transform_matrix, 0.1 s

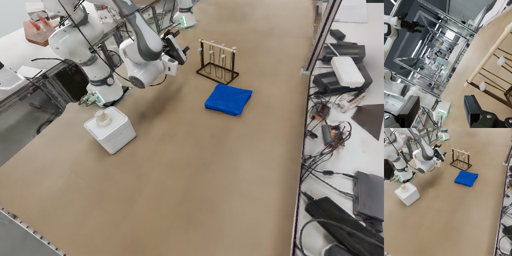R 385 251 247, 6 100 -1, 50 -4 -87, 64. Camera 844 -537 645, -35 55 -76, 90 41 -11
matrix: 0.866 0.496 0.059 0.385 -0.048 -0.036 0.998 0.251 0.497 -0.868 -0.007 0.247; gripper: 0.064

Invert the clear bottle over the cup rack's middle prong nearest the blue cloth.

matrix: 0.937 0.350 0.008 0.369 -0.005 -0.008 1.000 0.244 0.350 -0.937 -0.005 0.241
